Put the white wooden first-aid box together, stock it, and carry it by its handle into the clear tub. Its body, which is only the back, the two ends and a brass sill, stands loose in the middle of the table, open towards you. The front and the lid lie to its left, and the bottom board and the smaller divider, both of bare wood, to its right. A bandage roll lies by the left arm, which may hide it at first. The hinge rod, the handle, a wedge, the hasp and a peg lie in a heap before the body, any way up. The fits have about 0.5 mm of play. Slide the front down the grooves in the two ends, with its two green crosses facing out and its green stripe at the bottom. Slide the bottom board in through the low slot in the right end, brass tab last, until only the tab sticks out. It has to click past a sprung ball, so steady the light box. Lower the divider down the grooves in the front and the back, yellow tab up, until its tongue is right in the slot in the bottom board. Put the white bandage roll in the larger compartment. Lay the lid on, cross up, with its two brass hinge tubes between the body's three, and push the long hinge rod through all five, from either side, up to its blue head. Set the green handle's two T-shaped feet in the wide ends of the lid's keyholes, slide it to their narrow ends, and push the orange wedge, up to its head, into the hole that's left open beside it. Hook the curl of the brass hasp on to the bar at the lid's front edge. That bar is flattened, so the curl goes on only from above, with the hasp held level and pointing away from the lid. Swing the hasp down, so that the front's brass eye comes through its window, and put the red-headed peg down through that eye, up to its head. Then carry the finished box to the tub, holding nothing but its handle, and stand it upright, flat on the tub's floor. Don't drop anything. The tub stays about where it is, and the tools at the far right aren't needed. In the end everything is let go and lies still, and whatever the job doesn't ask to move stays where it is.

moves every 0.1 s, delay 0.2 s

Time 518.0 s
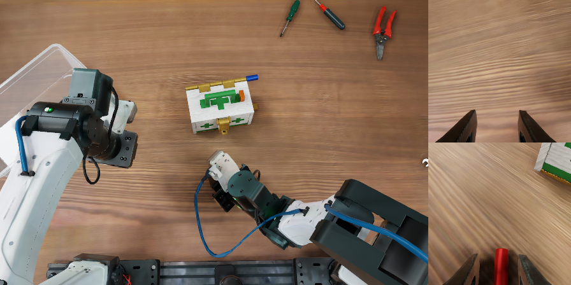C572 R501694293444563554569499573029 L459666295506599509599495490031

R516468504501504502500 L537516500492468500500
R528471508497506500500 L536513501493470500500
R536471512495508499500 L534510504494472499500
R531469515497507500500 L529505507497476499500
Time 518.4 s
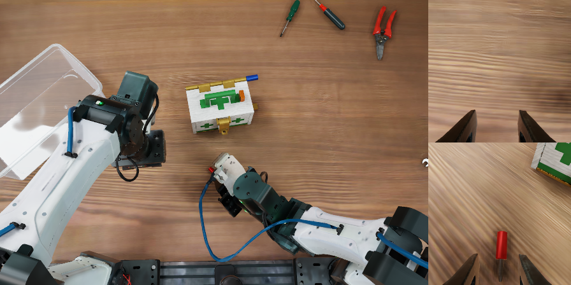C572 R507689290447568551569500572029 L471673293504600499599496516031

R527466516498506501500 L528504507497478499500
R527463518498506500500 L530504506497479498500
R530461519498506500500 L532506505497480498500
R516464519503503502500 L523503504498485498500
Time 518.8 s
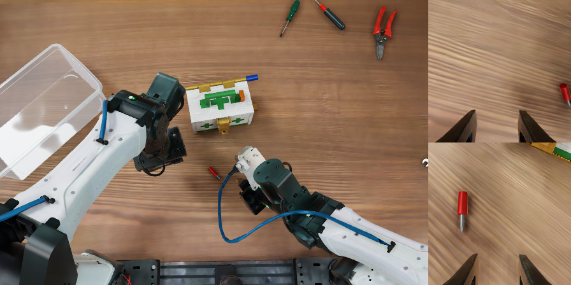C572 R522687290459579545576503564029 L479676294504600495593498536031

R518466519503502501500 L523503504497485499500
R526468516499503498500 L526504505497484499500
R534465518498505497500 L532506504496483498500
R520466519504502500500 L524504503497486499500
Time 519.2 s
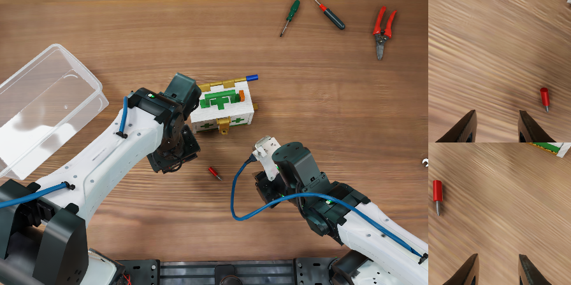C572 R532683291466586538581506559029 L485678294506600493587498549031

R521468519504501500500 L523503503498486499500
R529470515500502497500 L524503504498486499500
R536467517499504495500 L528505503497485498500
R523471518503502497500 L521504503497488499500
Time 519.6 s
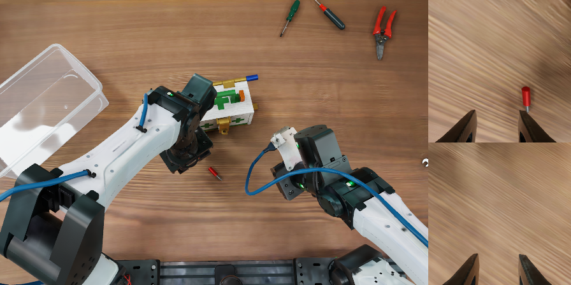C572 R542678293473591532585507553029 L492680294508599490580499560031

R525475517501501497500 L517502502498490499500
R533476513498503495500 L515501503499492499500
R540474515497504494500 L516501502499493499500
R528476516501501495500 L513501502499494499500
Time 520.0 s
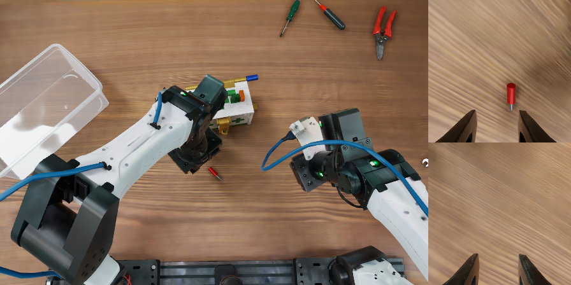C572 R551674294479595525588507547029 L496682295510599488574501567031

R526479515502500495500 L510500502500496500500
R527480512501501494500 L508499503
R529480512501502494500 L508499503
R527481513502502494500 L507499503
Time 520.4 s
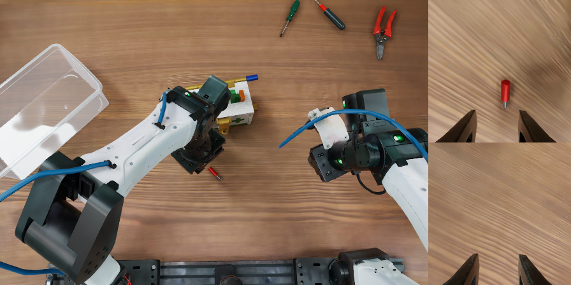C572 R559670296484597518590507544029 L498682294511599488571501570031

R524483512502501494500 L507500502
R521485510502501495500 L505500502
R519486510503501495500 L502500502
R518486509503501495500
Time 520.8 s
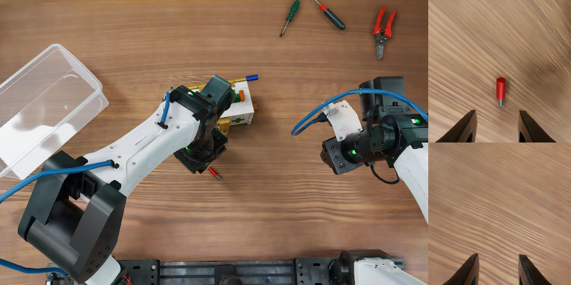C572 R565668297487598514591506541029 L499682295511599488571501571031

R517486509503501495500
R518487508503501495500
R518487508503501495500
R516487508504501496500
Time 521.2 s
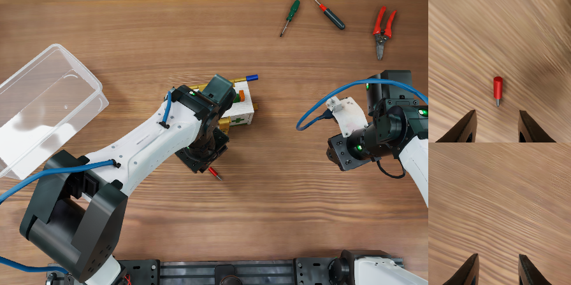C572 R567667298489599512591506540029 L500682295511599488570501571031

R513488508505501496500
R511489507505500496500
R510489507505500497500
R509489507505500497500
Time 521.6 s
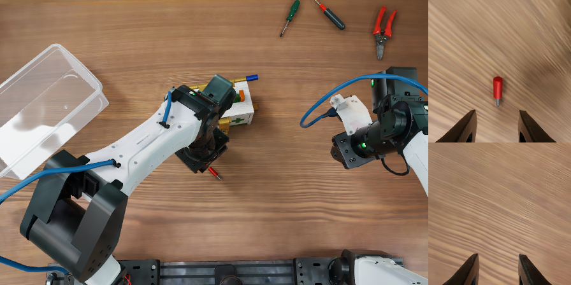C572 R569666298490599511592505540029 L500682295511599488570501571031

R509489507505500497500
R507491505504500497500
R505493503503500498500
R503495501
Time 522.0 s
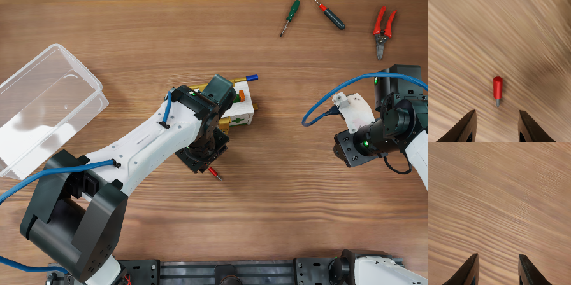C572 R571665300492599513592502540029 L500682295511599488570501571031

R502496501
R500497500
hold
hold
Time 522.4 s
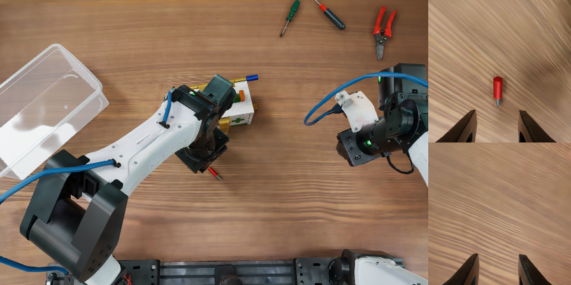C572 R572664300493599515592501540029 L500682295511599488570501571031

hold
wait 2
L501503499
L501506499
L502514497
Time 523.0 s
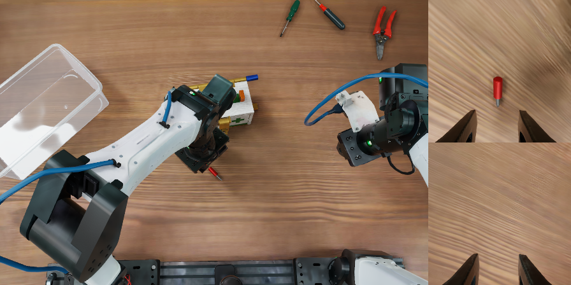C572 R572664300493599516592501540029 L500682295511599488570500571031

L501521493
L500527488497501501500
L497531484495501503500
L496528485495500503500
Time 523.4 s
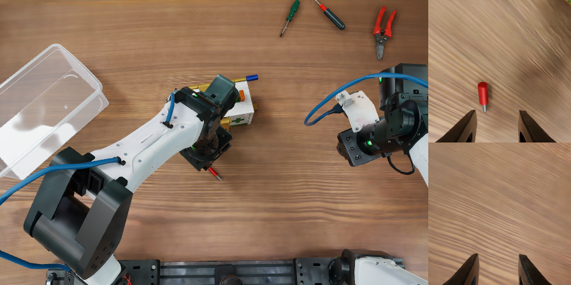C572 R572664300493599516592500540029 L502686297514599492571496570031

L496527484495500502500
L496526482493501501500
L496526479491502501500
L496524477490502500500
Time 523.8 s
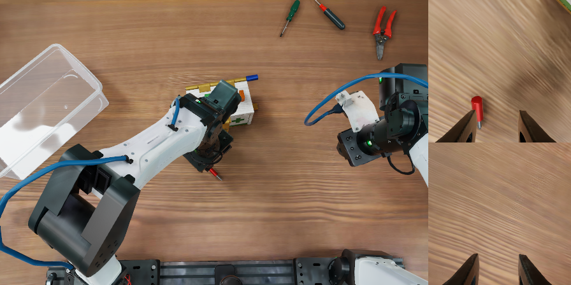C572 R572664300493599516592500540029 L502688299511599497570494571031

L496524476489502500500
L496524476489502500500
L497523475489503500500
L497523475489502500500
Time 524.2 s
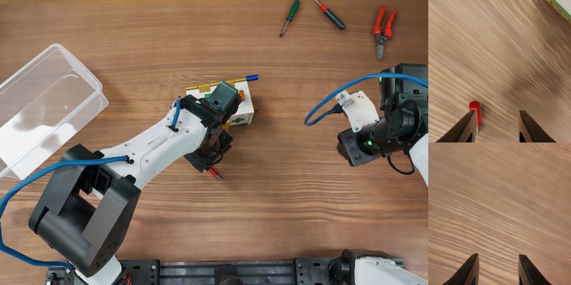C572 R572664300493599516592500540029 L502688300511599498570494571031

L497523475489502500500
L497523475488502500500
L497523475488503500500
L497523475488503500494
L497523475488503499494
L497523475488502499488
L497523475488503500488
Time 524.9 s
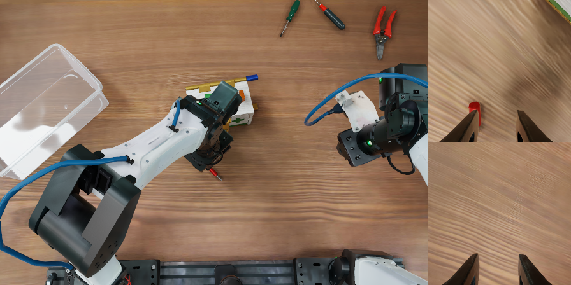C572 R572664300493599516592500540029 L502689300510599499570494571025

L497523475488503500489
L497523475488503499492
L497523475488503500493
L497523475488503500495
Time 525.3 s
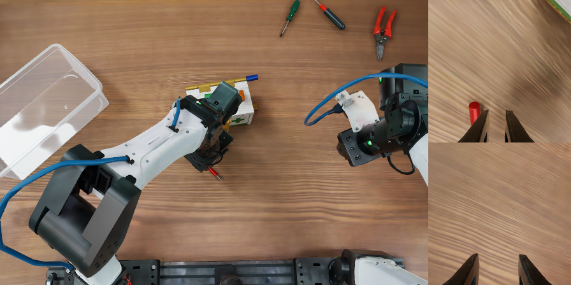C572 R572664300493599516592500540029 L502689300510599499570494571007

L497523475488503499500
L497523475488503499500
L497523475488503500500
L497523475488503500500
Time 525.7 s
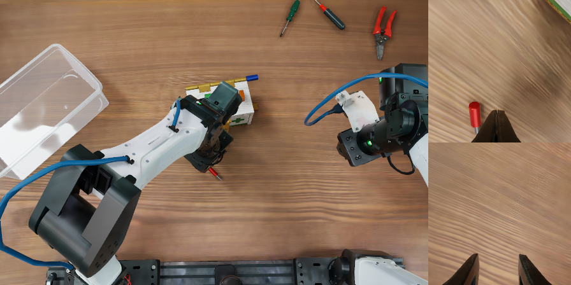C572 R572664300493599516592500540029 L502689300510599499570494571000

L497519475488502500500
L497515475488503499500
L497509475489503499500
L498502477489503499500
L499494478492503501500
L501486483497503501500
L505475495507505503500
L506464504515506505500
L505462511521506507500
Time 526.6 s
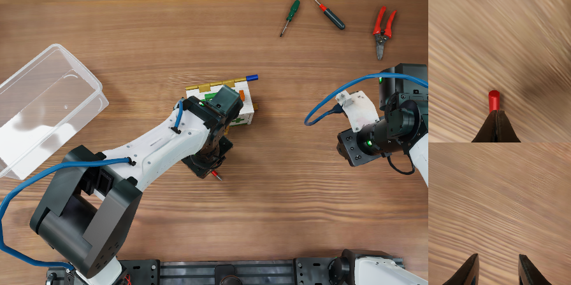C572 R572664300493599516592500540029 L502687294507599491573501569000

L502466514524505509500
L498475514524504511500
L496478514525504512500
L496479516526504512500
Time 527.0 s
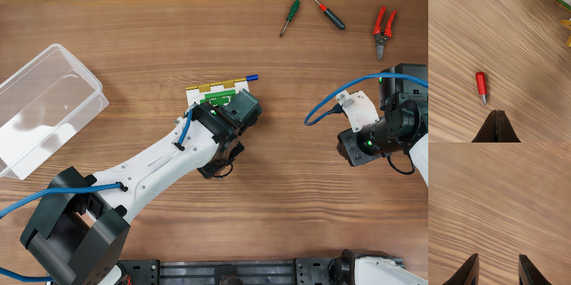C572 R572664300493599516592500540029 L505679296500599510579494561000

L495480515526504512500
L493484513525503513500
L490488511525503514500
L489490511525503515500
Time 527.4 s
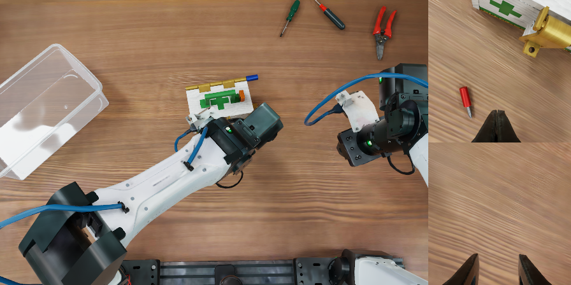C572 R572664300493599516592500540029 L508674301493593535584486552000

L488489511525504515500
L488488511525504515500
L488489510525505516500
L488489510525505517500
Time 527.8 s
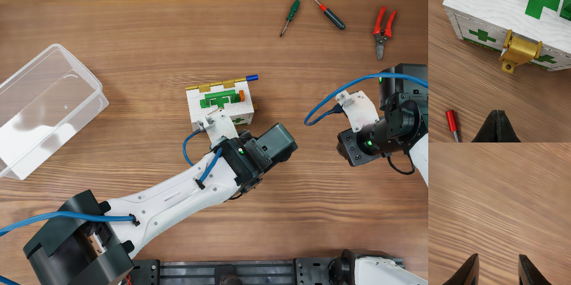C572 R572664300493599516592501540029 L510672304487581557588483545000

L488490509524505518500
L487492509524505519500
L487495509524505520500
L486499507523505522500
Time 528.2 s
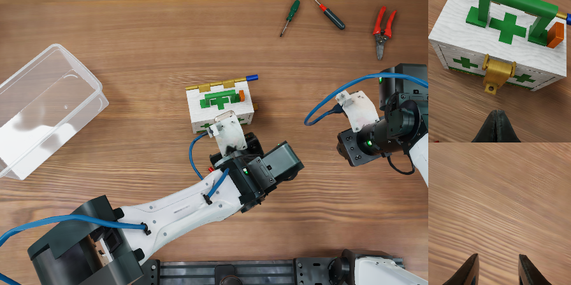C572 R572664300493599516592501540029 L513669308486562577592479534000

L485502505522504524500
L484503504520504526500
L484504503520504527500
L481508503516502528500
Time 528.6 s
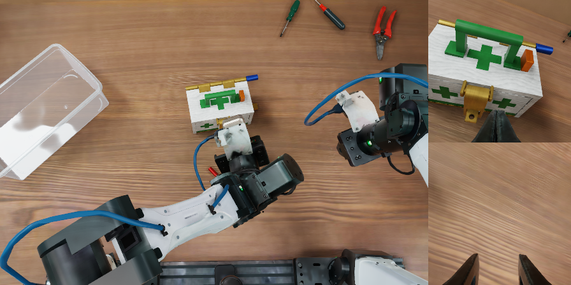C572 R572664300493599516592501540029 L515667313487538592594476523000

L479514501511501530500
L480515499504499528500
L480515499500499524500
L482512500500498516500
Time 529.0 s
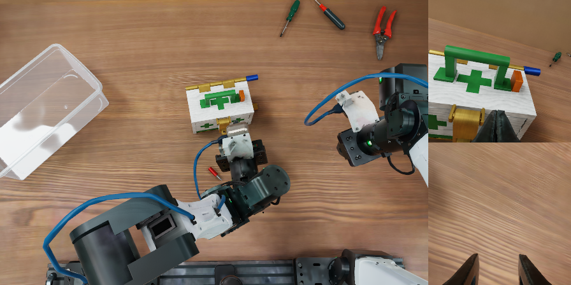C572 R572664300493599516592501540029 L514668315487518598597484516000

L484512500500498512500
L482514501498498511500
L481514502498498509500
L483511502498498507500
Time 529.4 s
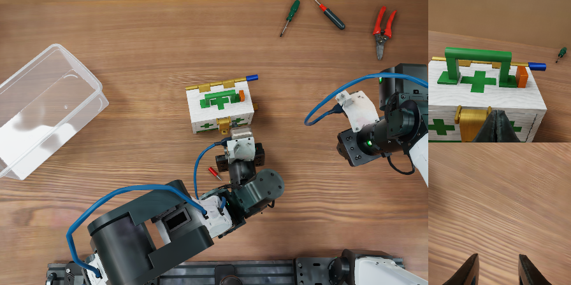C572 R572664300493599516592501540029 L514670315487515598599492515000

L485511501498498507500
L487509500498499506500
L487508499498499505500
L487508499498499505500
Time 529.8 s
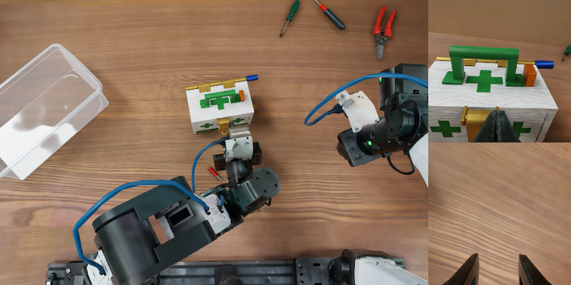C572 R572664300493599515592501540029 L513671316485514598599494516000

L488508499498499505500
L492505500499499503500
L496503500
L498502499
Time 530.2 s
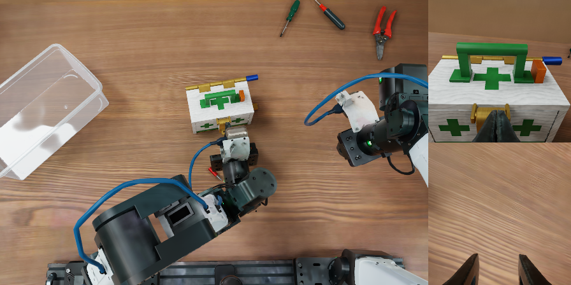C572 R572664300493599515592501540029 L510672316484515598599497517000

L498501500
L499501500
hold
hold
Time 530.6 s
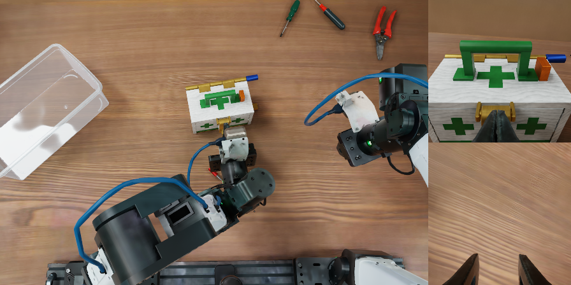C572 R572664300493599515592501540029 L509672316484515598599498517000

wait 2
L501499498497499499530
L501499496494499497530
L502490494491497490517
L507477495491495480500
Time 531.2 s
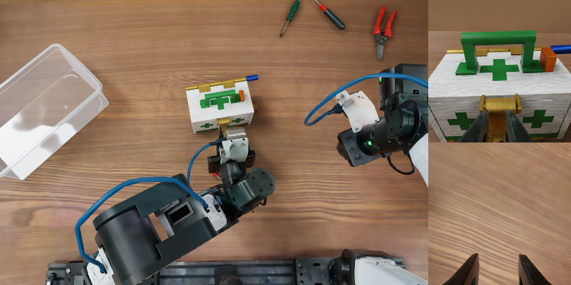C572 R572664300493599515592501540029 L507678314481521596598510517029

L511471497491491471500
L512473498490489468500
L511478497488488467500
L511480497487487468500
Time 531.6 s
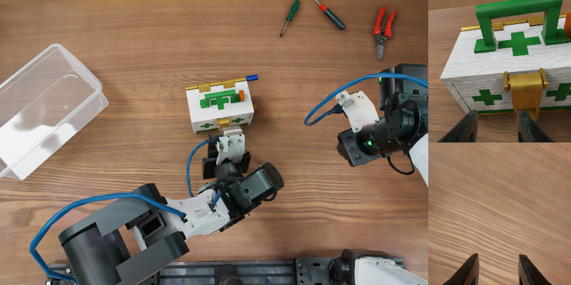C572 R572664300493599515592501540029 L504676311475540588597513521030

L511483496486487469500
L512484495486488471500
L510486494484488473500
L510487494483489475500
